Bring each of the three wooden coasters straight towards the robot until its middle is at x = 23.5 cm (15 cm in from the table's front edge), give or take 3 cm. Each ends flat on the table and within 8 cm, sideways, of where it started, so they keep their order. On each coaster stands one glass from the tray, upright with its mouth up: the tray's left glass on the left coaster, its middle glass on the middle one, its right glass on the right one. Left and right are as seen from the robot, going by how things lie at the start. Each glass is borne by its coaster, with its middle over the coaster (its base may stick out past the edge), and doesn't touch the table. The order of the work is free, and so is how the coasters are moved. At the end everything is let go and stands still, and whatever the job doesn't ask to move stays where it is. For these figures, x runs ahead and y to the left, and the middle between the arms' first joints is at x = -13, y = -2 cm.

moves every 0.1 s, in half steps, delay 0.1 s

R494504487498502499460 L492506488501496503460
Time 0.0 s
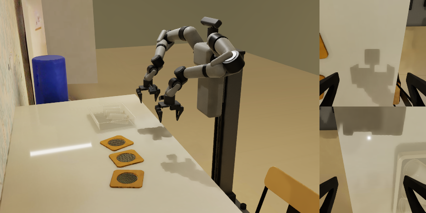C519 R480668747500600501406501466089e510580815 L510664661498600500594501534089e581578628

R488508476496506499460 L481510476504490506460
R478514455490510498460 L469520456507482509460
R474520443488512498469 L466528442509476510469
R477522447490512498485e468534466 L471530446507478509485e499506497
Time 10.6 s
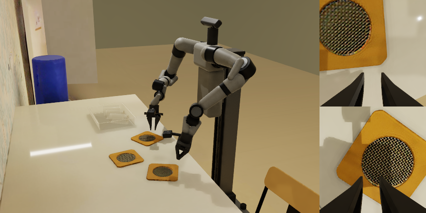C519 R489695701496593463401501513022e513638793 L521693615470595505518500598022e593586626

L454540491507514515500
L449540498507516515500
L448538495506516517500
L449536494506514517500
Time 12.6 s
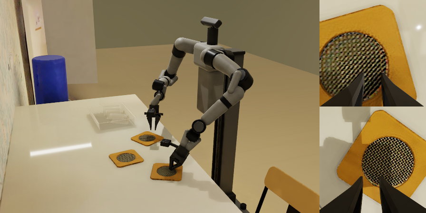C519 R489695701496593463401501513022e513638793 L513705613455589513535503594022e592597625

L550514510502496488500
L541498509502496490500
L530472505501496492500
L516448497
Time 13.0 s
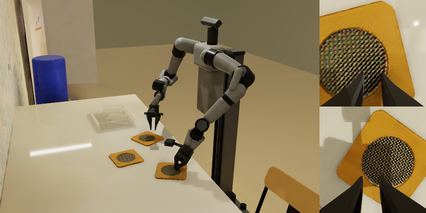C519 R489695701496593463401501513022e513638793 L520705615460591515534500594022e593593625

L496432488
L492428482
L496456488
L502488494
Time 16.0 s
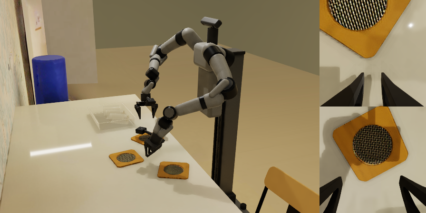C519 R479680710505596472408494462078e498600800 L483698632464591519548501588022e575610628

R468500535504484506500 L444494535504508501500
R473502532505484504500 L448496530502506501500
R468506539507478503500 L441502525501506498500
R456504550509476505500 L430502531503508499500
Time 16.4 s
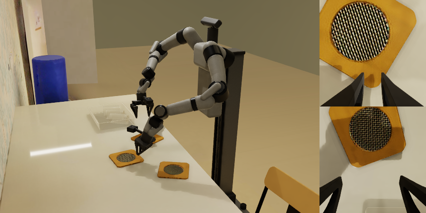C519 R473681716506597476414493449078e499595802 L471699636464591521552501586022e566614632

R451504556510472508500 L438494539504510501500
R450504558510466508500 L452494531504508501500
R463504546509476505500 L472496517
R461504547509478505500 L488496510
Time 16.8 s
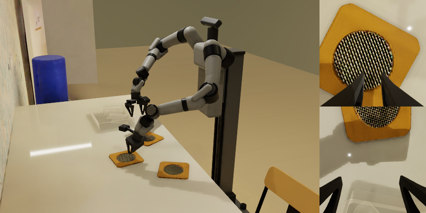C519 R464682726506598482426492433078e500591804 L461700641465591523555500583022e557617636

R453502551509468505500 L494494504
R458500544509478505500 L496494500
R459502547509478505500 L497496503
R456502550509468505500 L497494503
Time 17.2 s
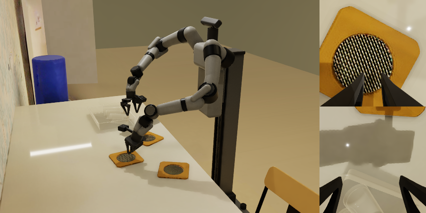C519 R456683734506599487440493420078e500589805 L461700641465591523555500583022e556617637

R458502544509478505500 L497496503
R465506542509478505500 L497498501
R465506542507470505500
R460504543507478505500
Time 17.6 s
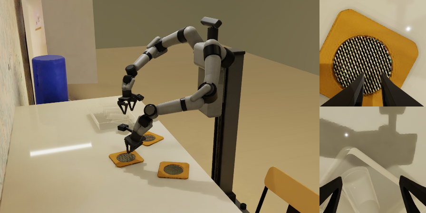C519 R448683742504600492457495410078e500589804 L460699642465591524556500583022e556617637

R472506534507482503500
R481508529506480502500
R481506523506482502500
R481504523505488504500
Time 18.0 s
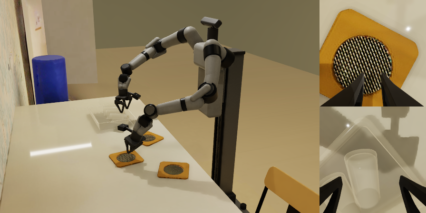C519 R442683749502600497469498405078e498590802 L460699642465591524556500583022e556617637

R485504516503490503500
R491504512502492501500
R491504512502494501500
R492504510502494501500
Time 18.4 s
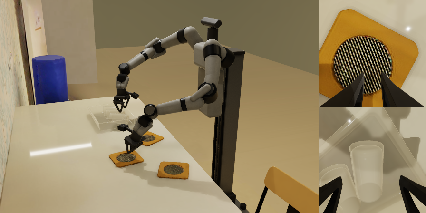C519 R439683752501600498475499403078e498591801 L460699642465591524556500583022e556617637

R492504510502494501500
R495504509502494501500
R495504509502494501500
R495504509502494501500
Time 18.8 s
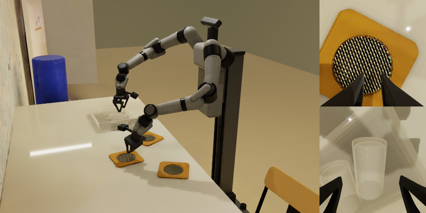C519 R438684754501600499479499402078e497592801 L460699642465591524556500583022e556617637

R495504507
R499504504
R501504503
R501504503
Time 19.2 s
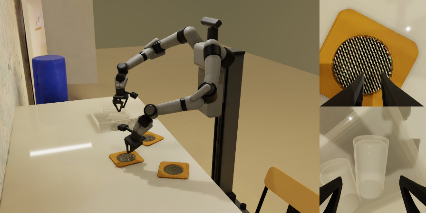C519 R437684754501600499480499402078e497592800 L460699642465591524556500583022e556617637

R500504504
hold
hold
hold
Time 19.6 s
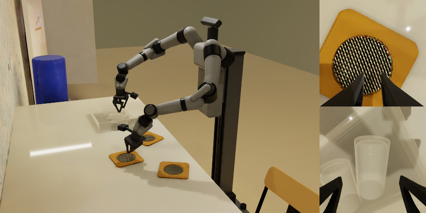C519 R437684755501600500481500402078e497592800 L460699642465591524556500583022e556617637

L499514502
L497530503
L498536506
L501534509
L504532506
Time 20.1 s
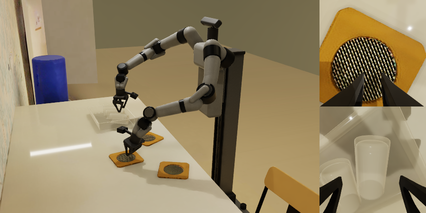C519 R437684755501600500481500402078e497592800 L459703642465591523557501582022e554619639

L504528501
L506526502
L510532502
L522532500
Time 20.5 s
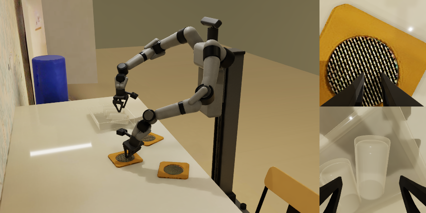C519 R437684755501600500481500402078e497592800 L457706642463590524557502582022e553621640

L532528499
L544528504498498493500
L550528504497498492500
L556532504497496490500
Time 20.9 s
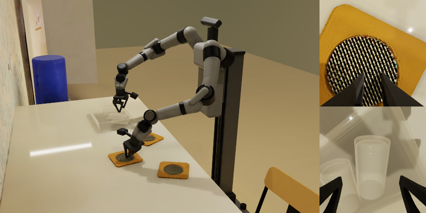C519 R437684755501600500481500402078e497592800 L458706643463590524558502581022e554621640

L563532502497496490500
L567532504497496490500
L567532504495496490500
L565530503495496490500
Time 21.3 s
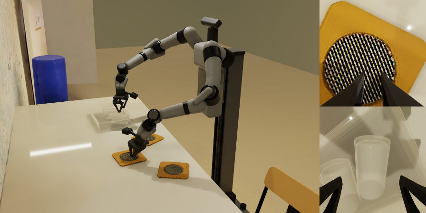C519 R437684755501600500481500402078e497592800 L465706645464590524558502581022e559620637

L566530506495496490500
L566534508496494488500
L566534508496494488500
L567534510498496489500
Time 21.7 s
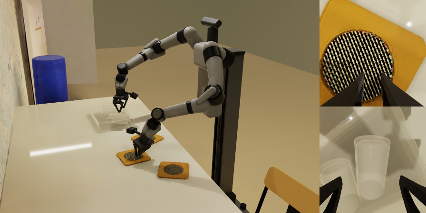C519 R437684755501600500481500402078e497592800 L471706647466591521558503582022e564619635

L569536511498496489500
L569536509496496488500
L573534510496496488500
L575534511497496486500
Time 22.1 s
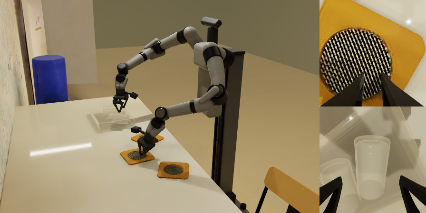C519 R437684755501600500481500402078e497592800 L477706649467592520558503582022e567618633

L575536511497496486500
L573536510497496486500
L575536511499496487500
L577536512499496487500
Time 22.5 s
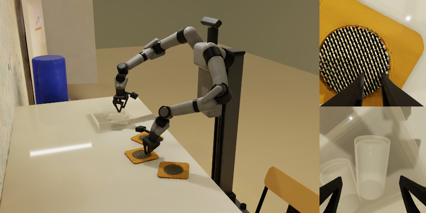C519 R437684755501600500481500402078e497592800 L483706651468593518558504582022e571616632

L579534511497496486500
L608546519496496482500e541500494
L594542516497496484500
L577538510497496484500
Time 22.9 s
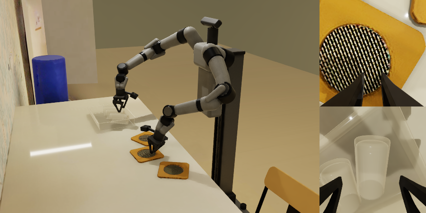C519 R437684755501600500481500402078e497592800 L490706654470594517558504581022e575615631

L581538511497496484500
L582536514497496484500
L581534511497496484500
L576534509500496483500
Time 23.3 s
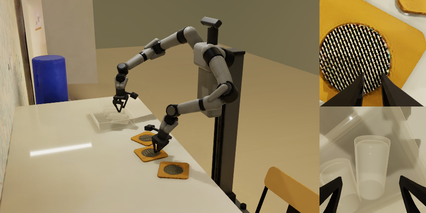C519 R437684755501600500481500402078e497592800 L495706656471594515558505581022e577614630

L590542510499494480500e524500498
L569520505497496484500
L551504502499496487500
L540478500500496489500
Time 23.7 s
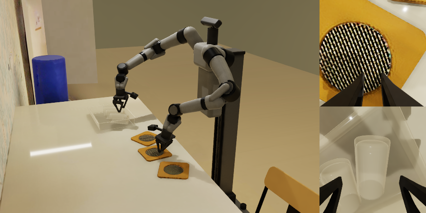C519 R437684755501600500481500402078e497592800 L501706657475596515557502582022e579612629

L521452495
L507436492
L499430487493500502500
L501460485493498502500
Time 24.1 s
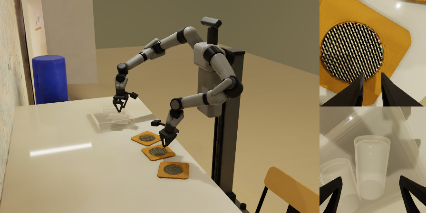C519 R437684755501600500481500402078e497592800 L506698659480596517557497582022e581606627

L499490487495498502500
L500504489
L502506494
L500500500500500500500
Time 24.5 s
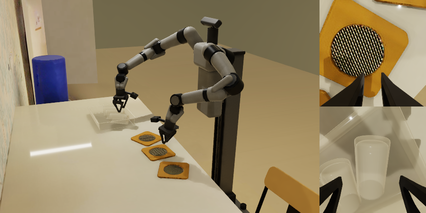C519 R437684755501600500481500402078e497592800 L505694658479596516557499582022e582603627

L500500500
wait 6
R503508499
R503518497500502500500
R508538497502504501500
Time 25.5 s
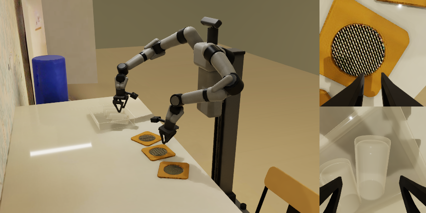C519 R437685755501600500481500402078e497593800 L505694658479596516557499582022e582603627

R513552494502506501500
R513554494
R511552498
R507544498
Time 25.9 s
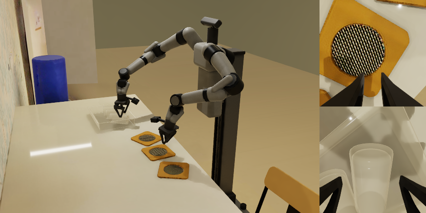C519 R439694754500600500479500402078e497597799 L505694658479596516557499582022e582603627

R505540498
R501528496
R499518497
R496506499499502502472
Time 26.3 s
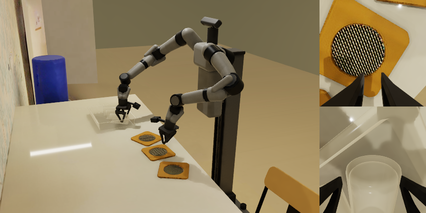C519 R441701754501600501479501402078e497601797 L505694658479596516557499582022e582603627

R496502499499504502472
R497502501499502502485
R500502500500502500489
R500502500500502500489
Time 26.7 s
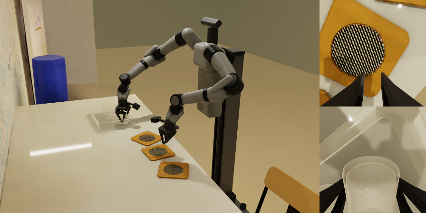C519 R440701754500600500479500402062e497602797 L505694658479596516557499582022e582603627

R500502500500502500489
R499486502 L500492500
R502472501 L500484500
R500436500 L497462501
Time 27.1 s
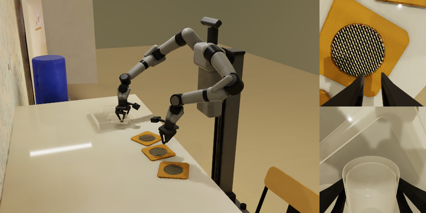C519 R441701753500600500478500402062e497600798 L505694658479596516557499582022e582603627

R491404501 L498444499
R488394493497496507490 L482430496504500501500e496446494
R496406488496492511490 L477430498508500501500e493446495
R514440473492482514490 L469436510517502500540
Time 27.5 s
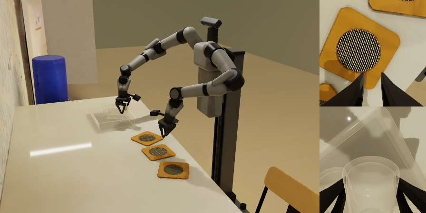C519 R441685752498600498481498402062e499592803 L504683659479596518557497582022e582597626

R521460461489476517490 L464448521527502497540
R522470453488474521490 L457452524529502498540
R522470453485472522490 L451452528528502500534
R520470452485472522490 L452452536530504499522
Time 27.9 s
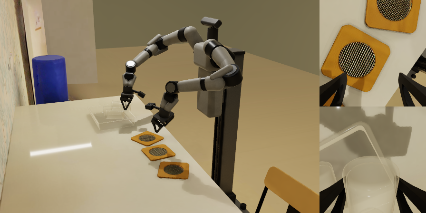C519 R447678743488599489498489401062e502586807 L498674662482592533557482580075e579593626

R520472452487474523490 L452452531532504499508
R521472450487472523490 L452452531532504499500
R524472447485470522490 L454452532530504499500
R523470451485472522490 L453450534530504499500
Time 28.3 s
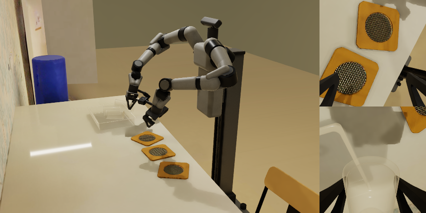C519 R452673733477594476521481404062e504584809 L489667667484584552558465574089e574595626

R525470450485472522490 L453448534530504499500
R525472450486472520490 L454448532531504497500
R524474447486472520490 L456450532531504497500
R526474448485472522490 L456448532530504499500
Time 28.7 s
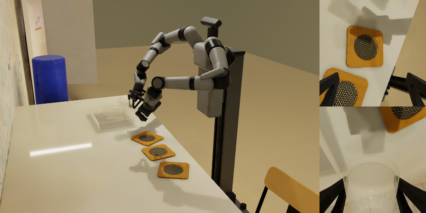C519 R457668722469587461543476413062e505583811 L480658672486572568559450564089e567597628

R529476447485472522490 L455448534532504499500
R529478451487472518490 L458450531530504499500
R525480456487476517490 L463454529527504497500
R520482465491482514490 L472462524520504499500
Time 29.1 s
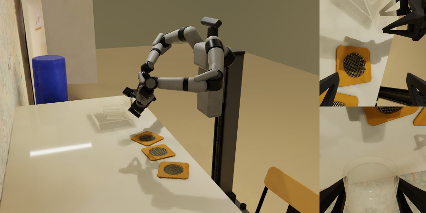C519 R462664713466578448562477425062e506584811 L472651677488557581559438552089e560600630

R518486468492484510490 L478468518515504499500
R515486471492486510490 L484472515513502499500
R512486475493488508490 L485476511511502500500
R513490477493490506490 L488478510510502502500
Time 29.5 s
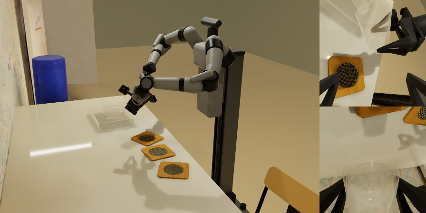C519 R465662708466573441571479433062e505585811 L468647680490550586558433545089e556601632

R510490480496492505490 L490478509508502501500
R510492485497494503490 L491480507506502500500
R510490485496492505490 L491482507506502500500
R509492486496492505490 L493482506506502500500
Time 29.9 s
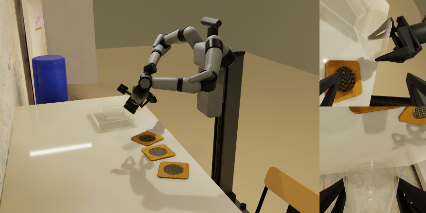C519 R466661706466570438575480437062e505586810 L467645681490546588558431543089e554601633

R508492486495494502490 L493484506506502500500
R508490486495494502490 L493484506506502500500
R507492488497496503490 L494486504
R504494491 L497486503
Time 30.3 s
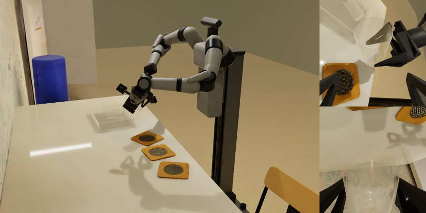C519 R467661704467569435577480440062e505586810 L466644682491544590558429540089e553602634

R503496493 L497488501
R501496496 L497488501
R500496496 L497488501
R500494496 L497488501
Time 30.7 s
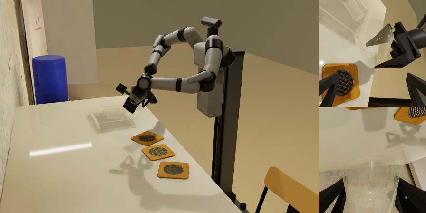C519 R468660703467568435577480440062e505586810 L466644682491543590558429540089e553602634

R501496496 L499492502
L499496502
hold
hold
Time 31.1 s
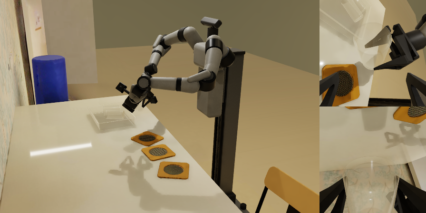C519 R468660703467568434578480440062e505586810 L465643682491543590559429539089e552601634

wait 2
L496502509
L493506519
L486514537
L480524552
L481530561
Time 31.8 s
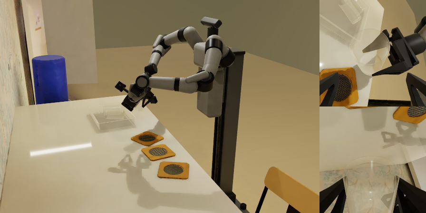C519 R468660703467568434578480440062e505586810 L463642687492543590560430539089e550603635

L487536563
L492536555
L497534552
L497528535
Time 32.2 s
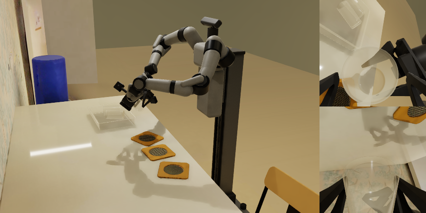C519 R468660703467568434578480440062e505586810 L460646698491542590560430539089e546608639

L500522523
L500516511498498499460
L502516505496498499460
L503514503496498499475
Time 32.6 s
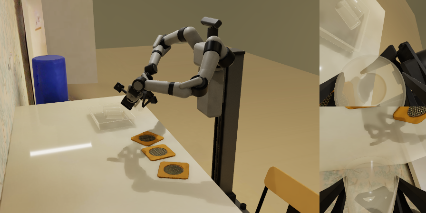C519 R468660703467568434578480441062e505586810 L460648702491542590559430539068e545610641

L502510505498500499489
L502510505498500499488
L502510505498500499488
R497500501500500500520 L502508505
R498498499500500500520 L501506503
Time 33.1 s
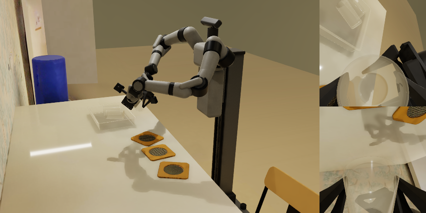C519 R469661703468568434578479441064e505587810 L460649702491543590559430540062e545610641

R497500501500500500514 L501504503
hold
hold
hold
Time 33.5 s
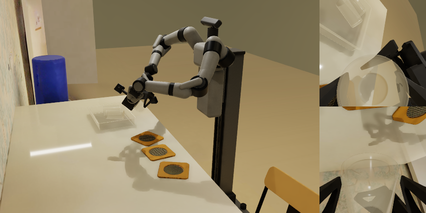C519 R469660703468568434578479441080e505586810 L460650702491543590559430540062e545611641

hold
R503490510
R509482516
R514468537
R518462554503502499500
R510476540
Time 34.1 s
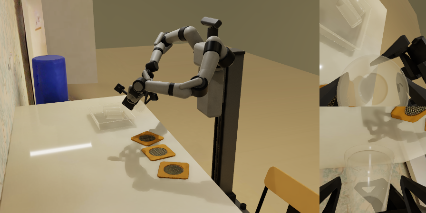C519 R470655707467567434578480441080e508582813 L460650702491543590559430540062e545611641

R492498544505512491500 L508502486497498501490
R484512558509516486500 L517506472494498504490
R484510549508512490500 L514508473
R477518545508514490500 L518514458494496504490
